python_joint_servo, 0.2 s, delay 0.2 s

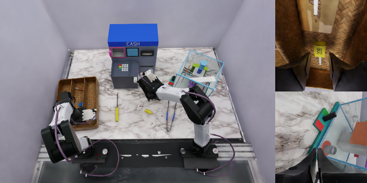R joints 43 112 70 -17 55 -2, 387 -131 83, 77 -40 -50, 11 -69 72, 3. L joints 22 73 36 -48 5 105, 181 407 40, 10 -3 -99, -99 -13 -10, 34. Camera -160 21 979, 49 1 -87, 0 -100 -1
right.servo_j([0.747, 1.960, 1.225, -0.290, 0.964, -0.038])
right.gripper.move(0.003)
left.servo_j([0.388, 1.274, 0.633, -0.834, 0.080, 1.832])
left.gripper.move(0.034)

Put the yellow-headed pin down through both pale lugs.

right.servo_j([0.868, 1.874, 1.336, -0.665, 0.874, 0.186])
right.gripper.move(0.018)
left.servo_j([0.400, 1.318, 0.572, -0.722, 0.096, 1.858])
